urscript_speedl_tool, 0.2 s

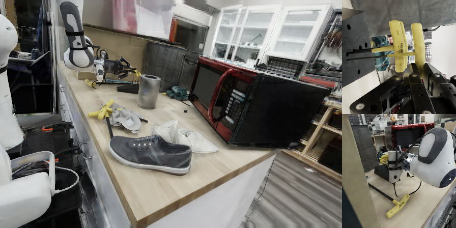R -192 174 1007, 90 3 43, 7 -99 -8, 12. Camera 313, 7 38 92, 98 -19 0

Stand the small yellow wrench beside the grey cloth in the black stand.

speedl(in_tool([0.005, -0.008, 0.001, 0.00, 0.00, 0.00]), a=5)
rq_move(255)
